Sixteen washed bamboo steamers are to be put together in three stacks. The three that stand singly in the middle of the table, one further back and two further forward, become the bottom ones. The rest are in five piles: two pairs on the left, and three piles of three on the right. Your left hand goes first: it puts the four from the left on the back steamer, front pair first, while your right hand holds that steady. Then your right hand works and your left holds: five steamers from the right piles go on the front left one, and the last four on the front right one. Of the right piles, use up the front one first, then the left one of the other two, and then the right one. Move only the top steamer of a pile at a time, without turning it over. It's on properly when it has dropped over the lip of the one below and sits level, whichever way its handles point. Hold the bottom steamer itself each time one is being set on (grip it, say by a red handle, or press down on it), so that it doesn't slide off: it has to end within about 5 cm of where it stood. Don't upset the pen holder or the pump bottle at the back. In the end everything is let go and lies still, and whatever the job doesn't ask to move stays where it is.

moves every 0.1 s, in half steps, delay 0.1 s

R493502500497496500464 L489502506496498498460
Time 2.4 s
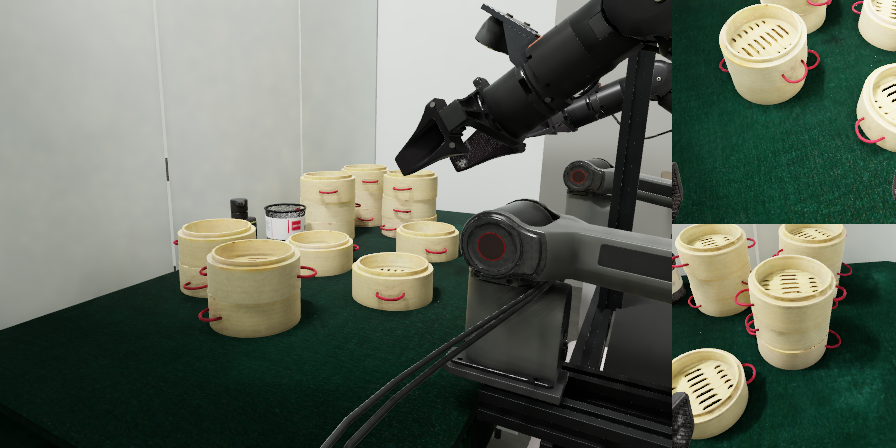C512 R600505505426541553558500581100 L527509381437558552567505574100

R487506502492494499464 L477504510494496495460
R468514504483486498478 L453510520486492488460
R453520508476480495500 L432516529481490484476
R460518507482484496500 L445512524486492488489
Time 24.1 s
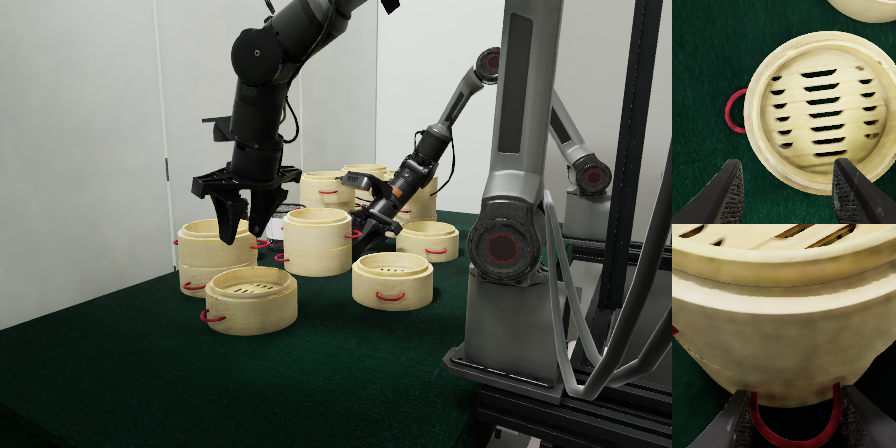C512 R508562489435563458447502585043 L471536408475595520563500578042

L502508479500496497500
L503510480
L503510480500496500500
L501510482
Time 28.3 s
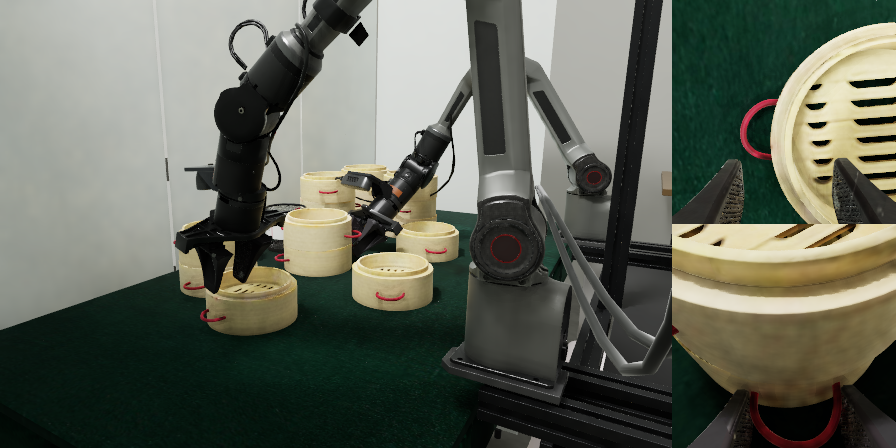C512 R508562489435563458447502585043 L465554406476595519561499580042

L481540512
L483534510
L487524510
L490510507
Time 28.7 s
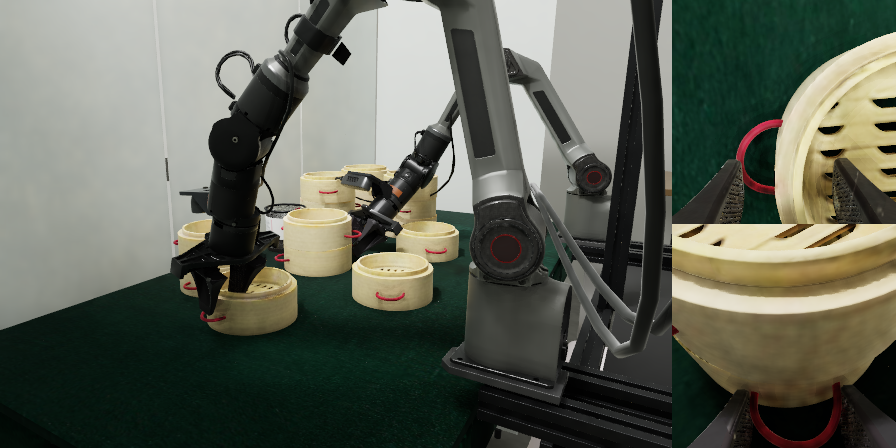C512 R508562489435563458447502585043 L463559406476595519560499580042

L493502508
L495500506501500502460
L495500506501500502460
L495500506501500502474
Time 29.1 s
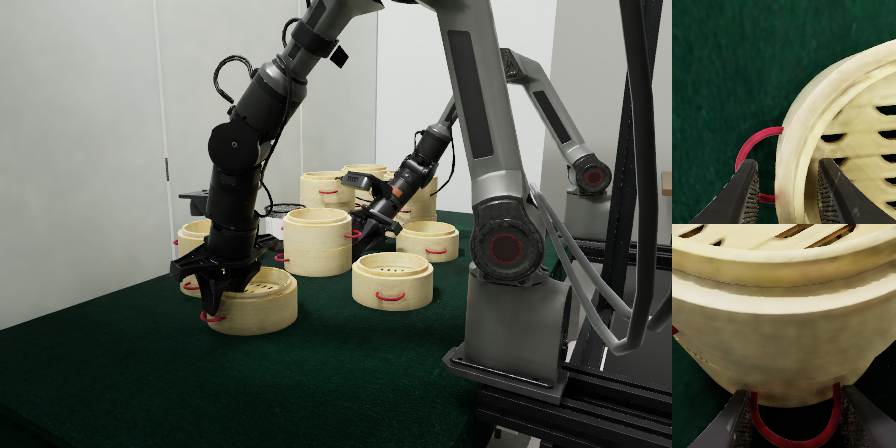C512 R508562489435563458447502585043 L463560407476595519560499580021

L495502504498502501487
L495502504498500501487
L495502504498500501487
L497496502
L498490501
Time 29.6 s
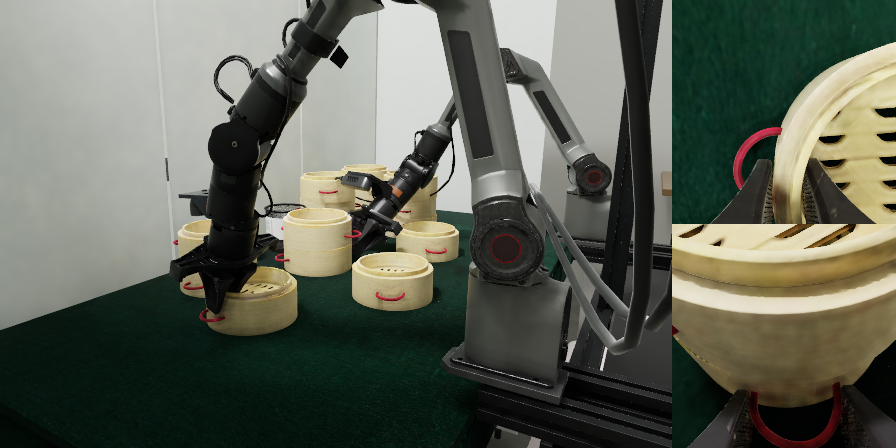C512 R508562489435563458447502585043 L463560407475595519560499580014

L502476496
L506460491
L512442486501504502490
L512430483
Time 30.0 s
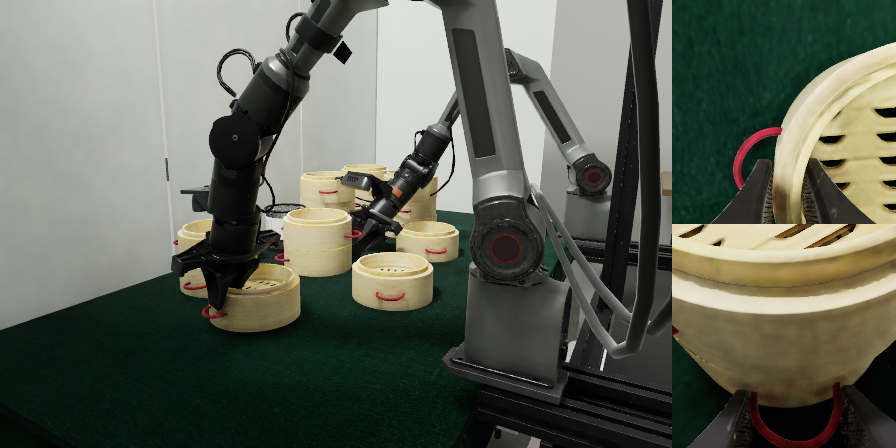C512 R508562489435563458447502585043 L464556406476595519561499579014

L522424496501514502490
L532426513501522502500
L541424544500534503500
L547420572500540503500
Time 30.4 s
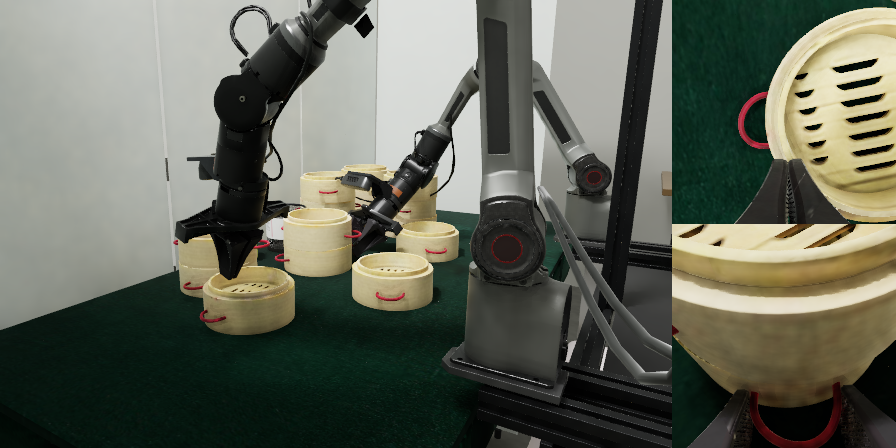C512 R508562489435563458447502585043 L468546406478595521566499575000

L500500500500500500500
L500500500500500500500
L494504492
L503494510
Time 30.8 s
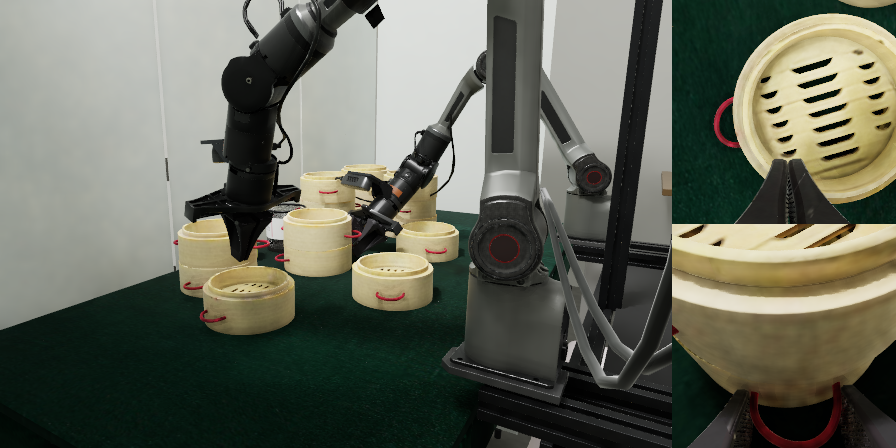C512 R508562489435563458447502585043 L470542409479595523571498571000

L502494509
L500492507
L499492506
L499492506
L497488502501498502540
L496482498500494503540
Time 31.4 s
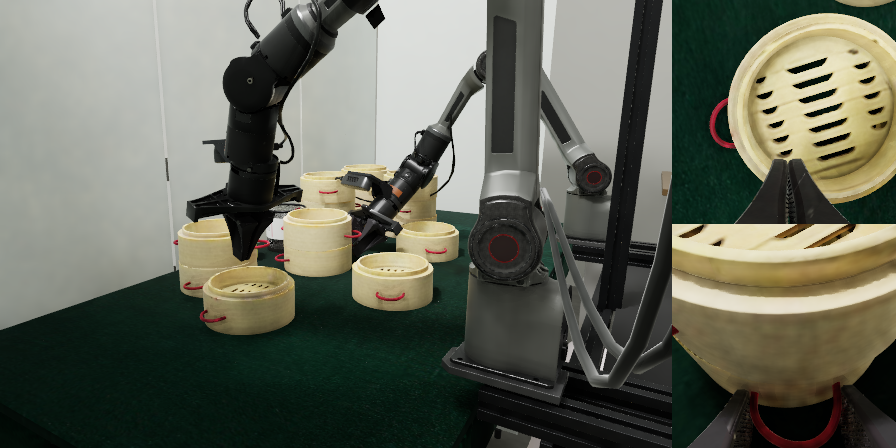C512 R508562489435563458447502585043 L470542409480595523571498570005

L493472490500486503531
L488464484501480504511
L487464482499482506500
L487468482499484506500
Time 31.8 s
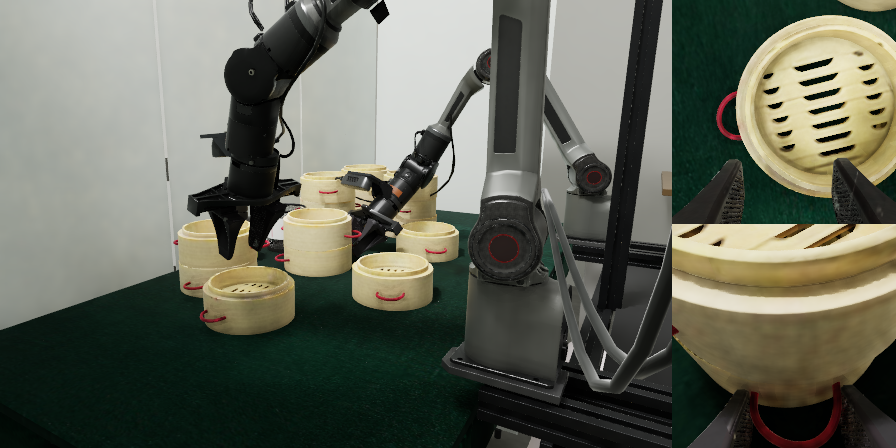C512 R508562489435563458447502585043 L470539408478595521565499576041

L489478488500490503500
L492484493500494503500
L493488498
L494488499
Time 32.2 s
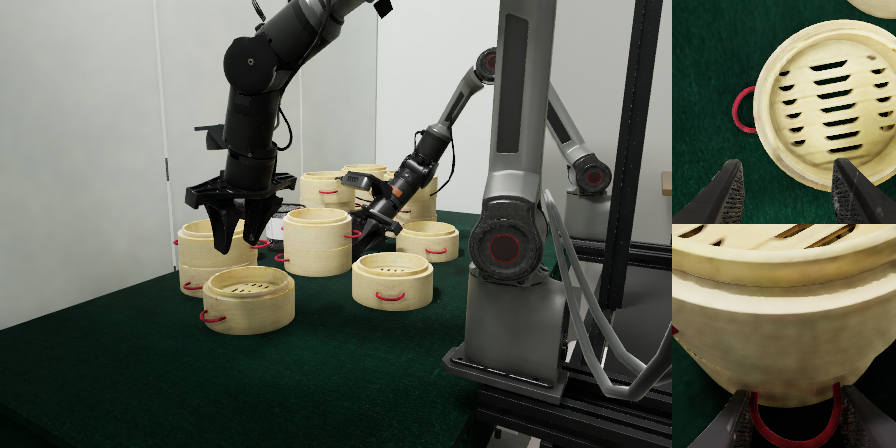C512 R508562489435563458447502585043 L469538406477595520562499578041

L494488499
L494488499
L494488499
L494488499
L494490499
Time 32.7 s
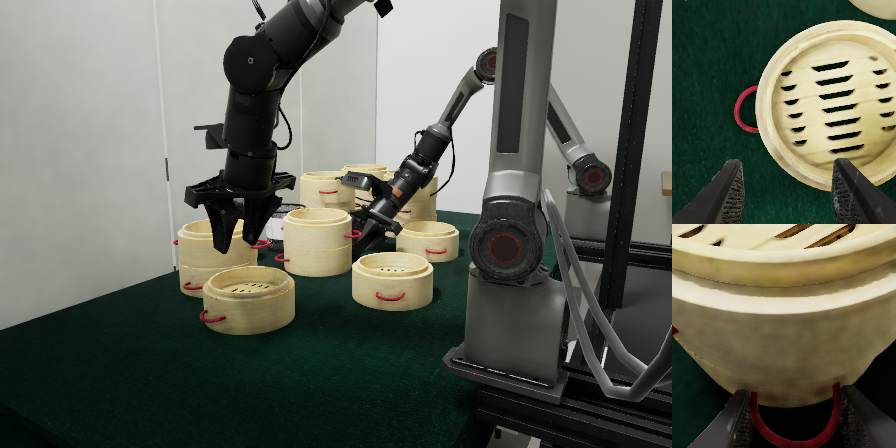C512 R508562489435563458447502585043 L469537406476595520562499579041

L497494500
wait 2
L499500498
L498504494500498500500
L498506491
L500506493
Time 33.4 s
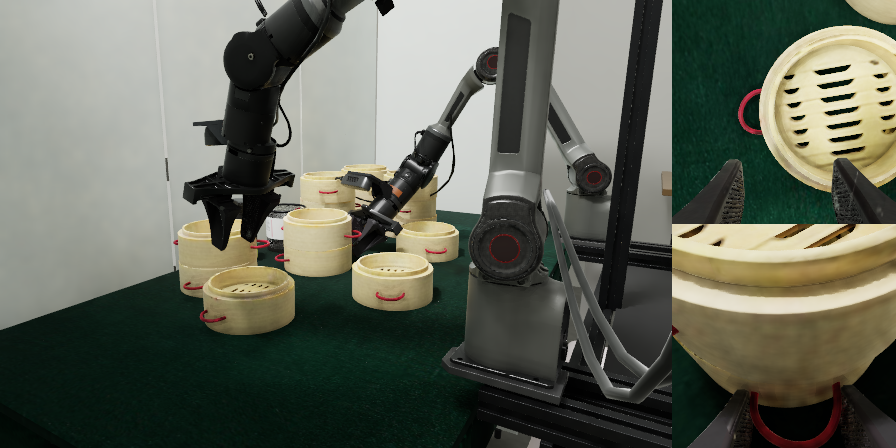C512 R508562489435563458447502585043 L468537406475595520561500579041

L500506497
L502504499
L502504499
L502504499
L502504499
L502504499
L502504499
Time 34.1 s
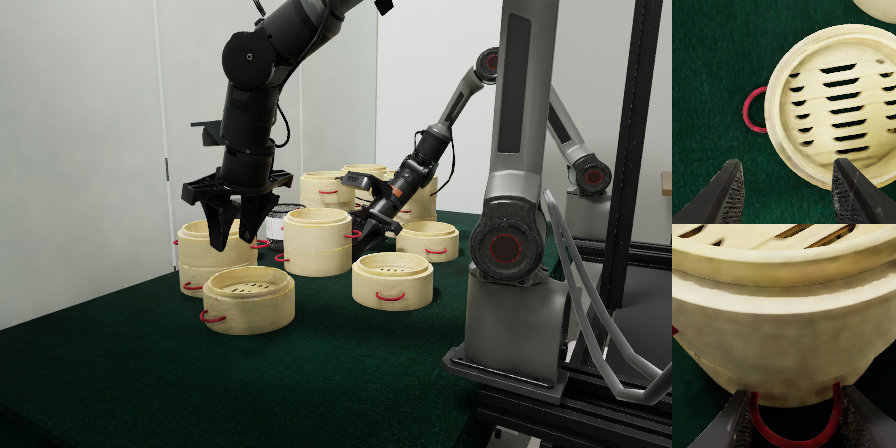C512 R508562489435563458447502585043 L468537405475595519561500579041

hold
hold
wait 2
L495512504
L491522504
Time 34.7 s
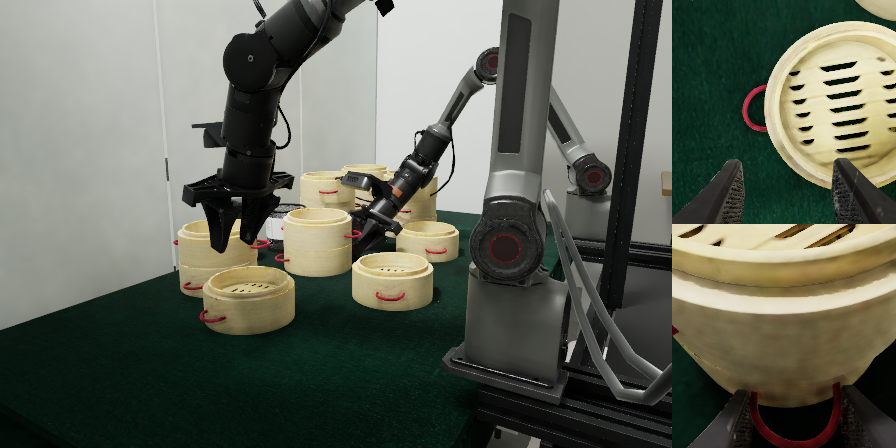C512 R508562489435563458447502585043 L468537405475595519561500579041

L482548509
L474572512
L482560509
L480564507
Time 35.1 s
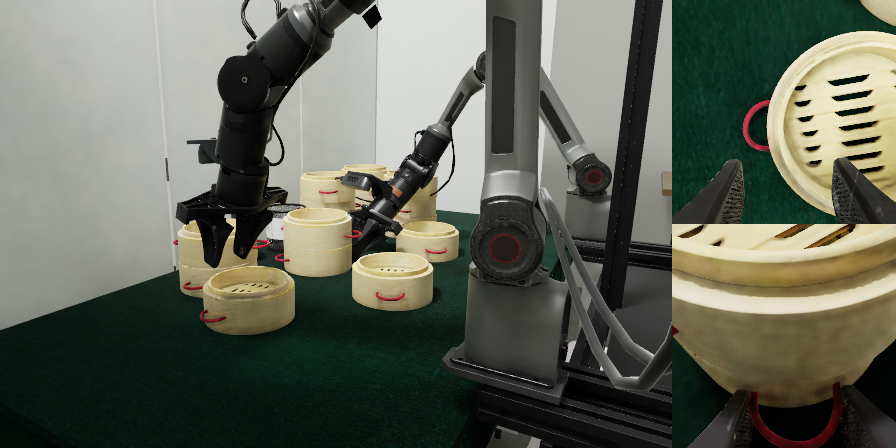C512 R508562489435563458447502585043 L465545406474595520561500579041

L477570510
L477574510
L482568509
L489548506
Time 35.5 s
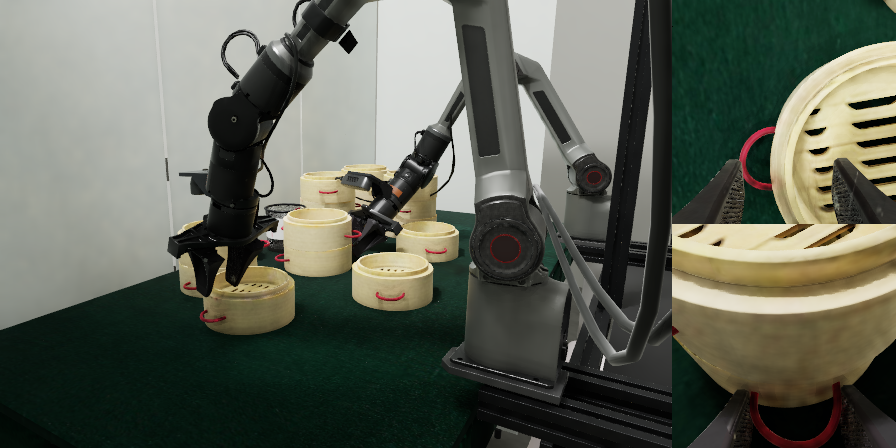C512 R508562489435563458447502585043 L462555408474595520561500579041

L494532505
L498520501
L501514502
L503510500500498497460
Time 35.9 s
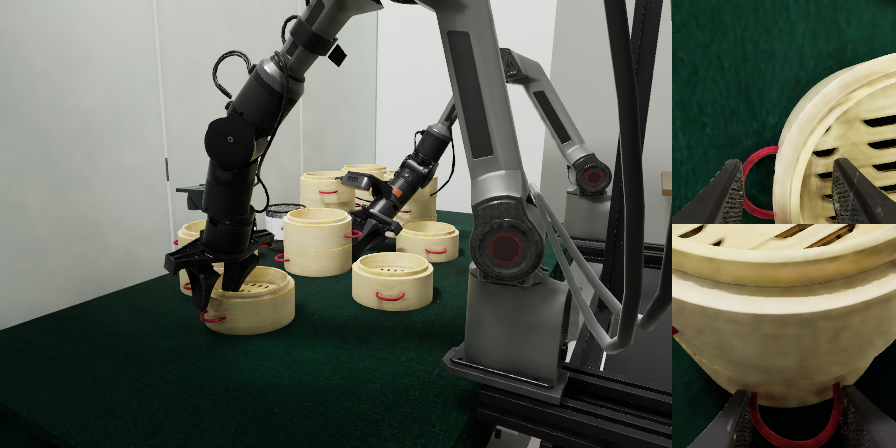C512 R508562489435563458447502585043 L461558408474594520561500579041

L503510500499498496460
L503510500499498496474
L504510499499498496487
L503510498499498496487
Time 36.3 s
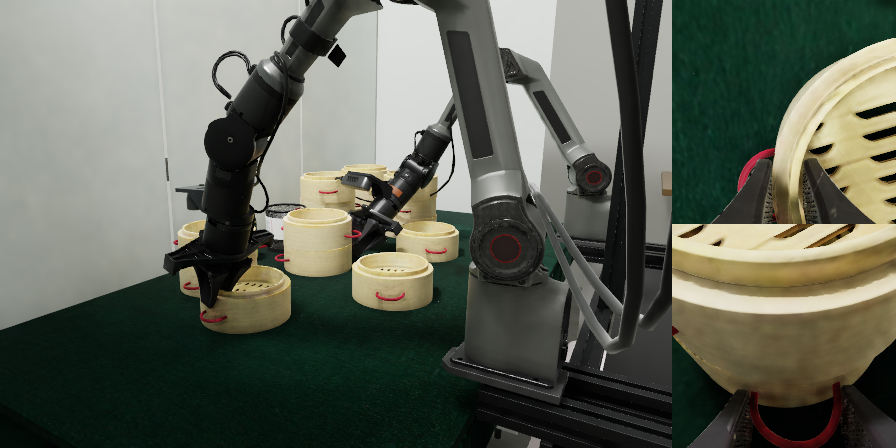C512 R508562489435563458447502585043 L460558408474594520561500579014

L503510498499498496487
L506504498
L506500498
L511484492
L515470486
L519452478
L521442474499502498490
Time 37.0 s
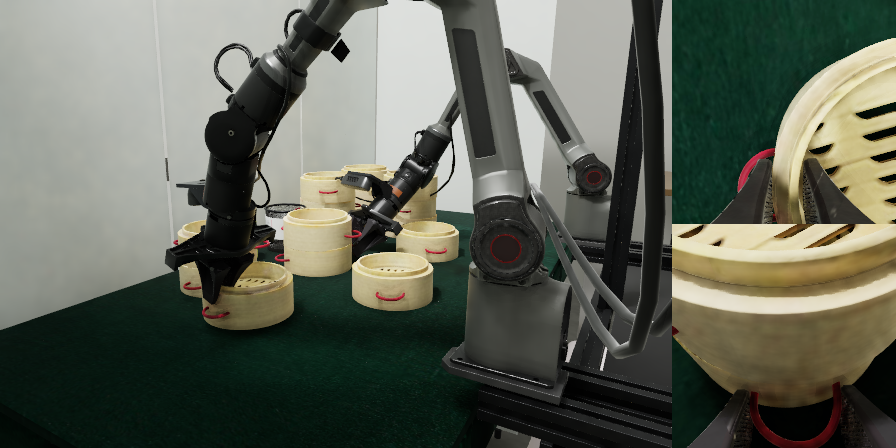C512 R508562489435563458447502585043 L462554407475595520561500579014

L531436492499510498490
L540432510500520497490
L550430543499532498490
L554428569499540498490
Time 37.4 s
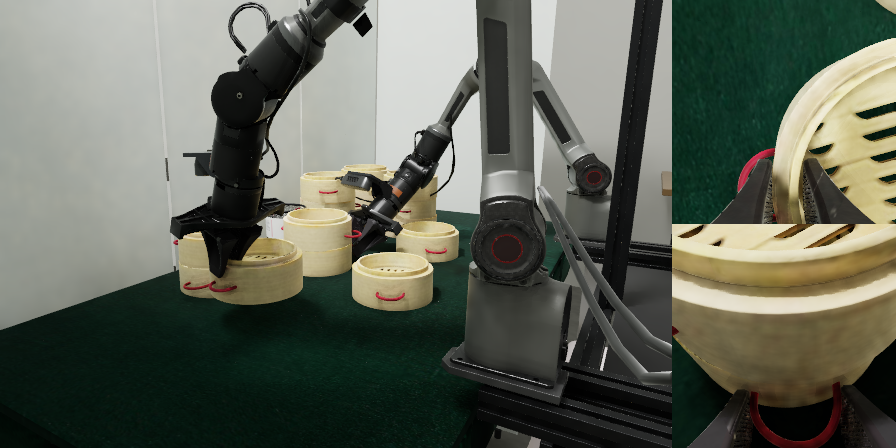C512 R508562489435563458447502585043 L467544406477595522567500574014

L548434581499534498490
L540442580497528500490
L534450575497520500490
L529456576500512500490
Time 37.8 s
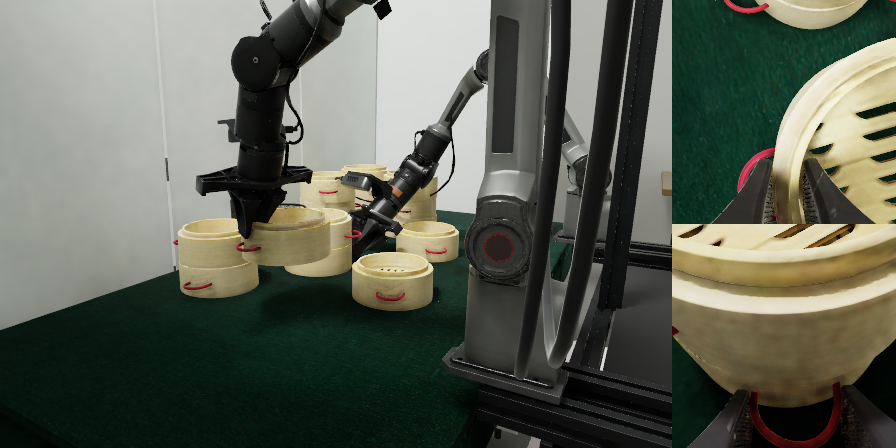C512 R508562489435563458447502585043 L474534420481595525580500560014

L529460578500508500490
L527464580499506498490
L526472581
L528476581499500496490
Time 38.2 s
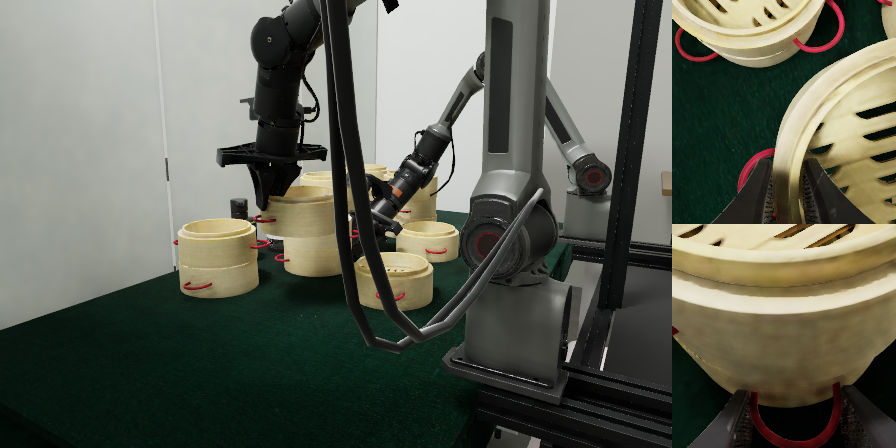C512 R508562489435563458447502585043 L478528433481595527583501556014

L528478581501498494490
L527480582499500496490
L527482582497502500490
L527484582497504502490
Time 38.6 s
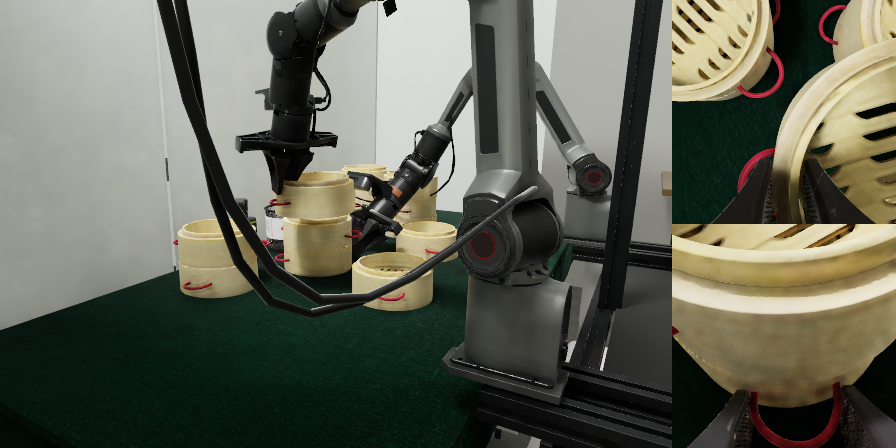C512 R508562489435563458447502585043 L482525444483595527583499555014

L526486581496504508490
L522490573496504511490
L518492561494502512490
L514494549496502511490
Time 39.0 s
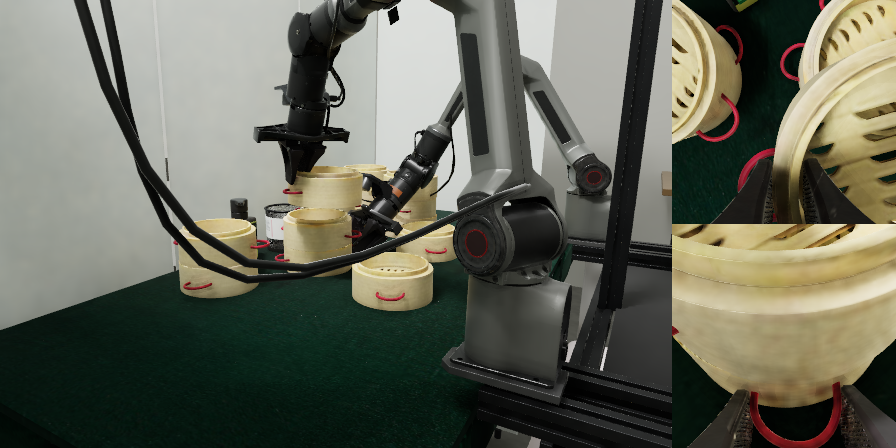C512 R508562489435563458447502585043 L486523458479594526586505552014

L508494534496500508490
L506498528498500507490
L505502524498500507490
L505504524498500507490
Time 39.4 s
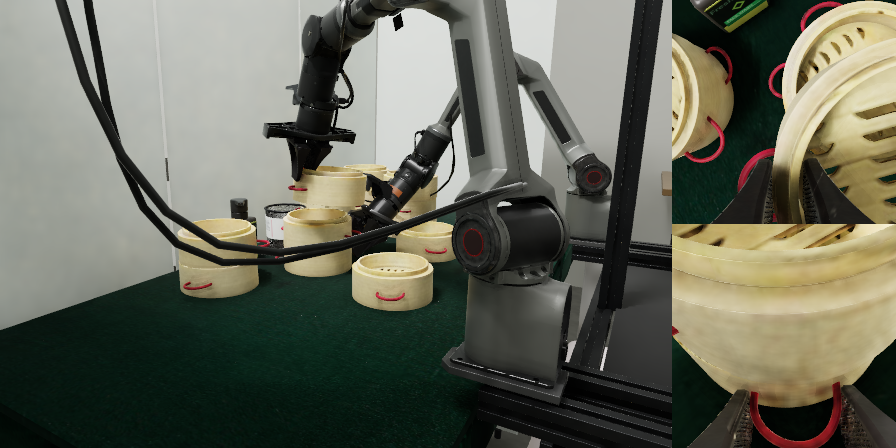C512 R508562489435563458447502585043 L488523463476594525586509550014

L505504524499500506490
L505502524499500506490
L503500520
L502502516
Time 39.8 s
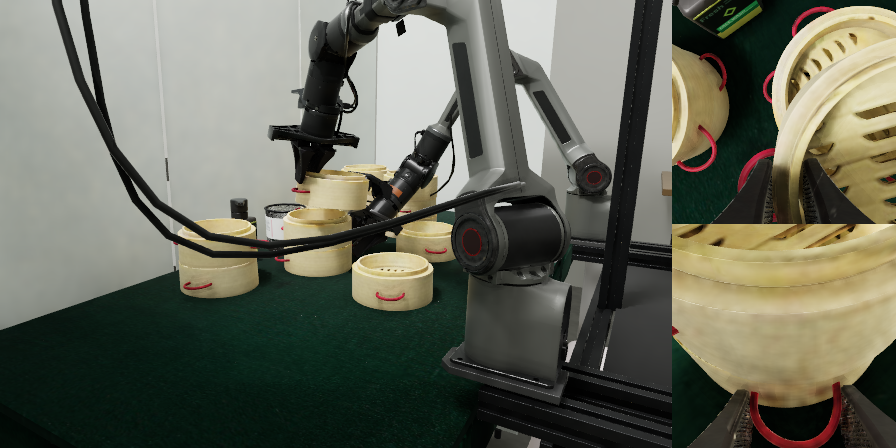C512 R508562489435563458447502585043 L489525466474593524586512549014

L500508510
L499506508
L499504508
L500502507
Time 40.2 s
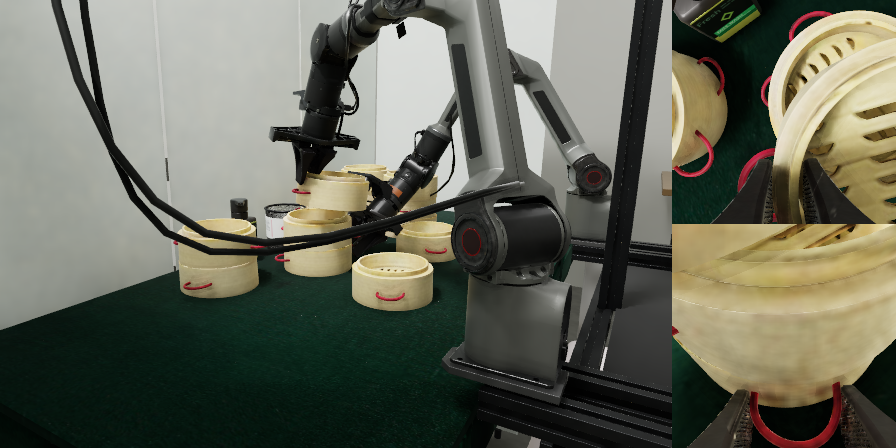C512 R508562489435563458447502585043 L489525466473593524586512549014

L500502507
L499502506
L500502507
L500502507
L500500507
L500500507
L500500507
L500500507
L500500507
L499500506
L499498506
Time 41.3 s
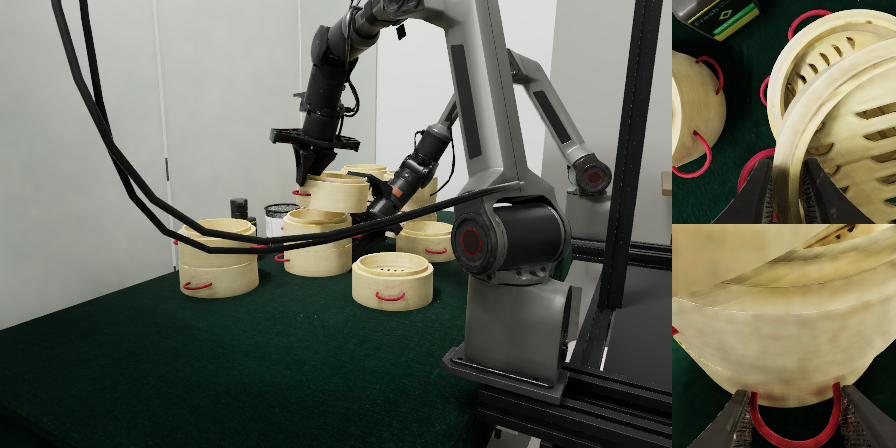C512 R508562489435563458447502585043 L489526466473593523586512549014

L498496504
L498496504
L498496504
L498496504
L498496504
L500496503
L500498503
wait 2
L495500504502500503490
L491502504
L482508509505500504490
